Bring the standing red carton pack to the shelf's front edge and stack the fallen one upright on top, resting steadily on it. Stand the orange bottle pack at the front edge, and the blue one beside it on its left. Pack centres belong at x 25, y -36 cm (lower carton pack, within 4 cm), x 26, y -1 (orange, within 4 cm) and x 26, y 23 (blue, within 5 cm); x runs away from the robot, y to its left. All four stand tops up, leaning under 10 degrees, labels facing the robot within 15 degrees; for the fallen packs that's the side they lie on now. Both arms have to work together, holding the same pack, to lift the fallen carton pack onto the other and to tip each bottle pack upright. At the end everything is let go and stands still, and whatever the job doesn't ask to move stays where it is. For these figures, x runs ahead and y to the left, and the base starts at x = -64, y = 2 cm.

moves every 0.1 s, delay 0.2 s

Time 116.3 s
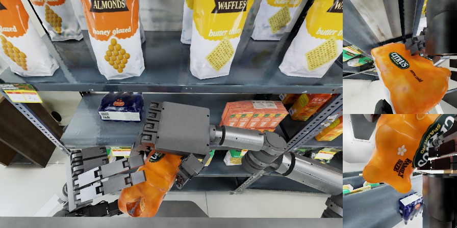C549 R492609302479598504563516424068e612607276 L471616286585542531521418553152e408624240 E500550

L498506500500500500506
L496506501
L494507501
L491505502
L489503504
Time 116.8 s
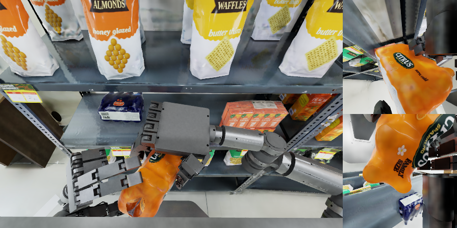C549 R492609302479598504563516424068e612607276 L469619286585542531521418553161e407624242 E500550

L482499507
L476496510
L475493512
L475492512
L479493510
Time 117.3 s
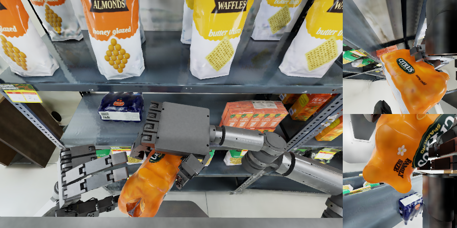C549 R492609301479598504563516424068e612607275 L460619289586542530521418553161e404624245 E500550

L484494508
L492497504
L498500501
hold
hold
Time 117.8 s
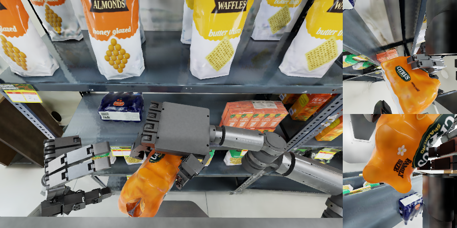C549 R492609301479598504563516424068e612607275 L452616293586542531521418553161e400624247 E500550

R503504505499505499490
R506508510498509498490
R509512515497513496490
R510515518497516496490
R511515518498516496490
R510514517497515495490
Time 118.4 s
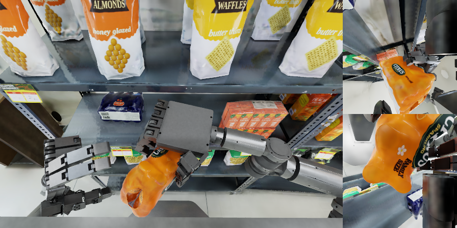C549 R495613306484599504551511415068e615606275 L452616293585542531521418553161e400624247 E500550

R510514516497515495490
R510514517498515496490
R510515516497515496490
R510515517497516495490e492493509
R511515519497518495490e487496508
